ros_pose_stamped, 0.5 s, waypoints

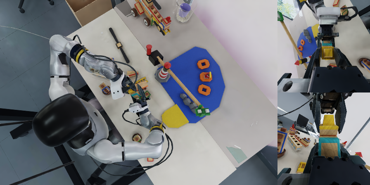R 262 5 168, 30 93 20, 80 -36 48, 31. L 233 -9 206, 17 -64 -75, -80 36 -49, 31. Camera 177 -135 900, 11 15 -98, 78 -63 0
right_pose: {position: {x: 0.2621, y: 0.0046, z: 0.1676}, orientation: {x: -0.400, y: -0.489, z: -0.721, w: 0.284}}
right_gripper: {position: 0.0314}
left_pose: {position: {x: 0.2331, y: -0.0087, z: 0.2062}, orientation: {x: 0.449, y: -0.820, z: 0.343, w: 0.086}}
left_gripper: {position: 0.0310}

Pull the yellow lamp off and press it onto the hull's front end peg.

right_pose: {position: {x: 0.2612, y: 0.0037, z: 0.1648}, orientation: {x: -0.407, y: -0.494, z: -0.718, w: 0.274}}
right_gripper: {position: 0.0000}
left_pose: {position: {x: 0.2338, y: -0.0087, z: 0.2021}, orientation: {x: 0.447, y: -0.821, z: 0.344, w: 0.091}}
left_gripper: {position: 0.0000}
